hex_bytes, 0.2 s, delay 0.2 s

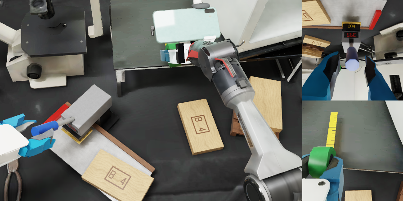R 102 716 582, -14 72 68, 98 0 19, 31. L -214 713 345, 43 67 61, -81 0 58, 40. Camera 918, 5 85 52, 100 -6 0

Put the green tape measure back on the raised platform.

7EB8168A0800800800CCC800800800800800800AB4
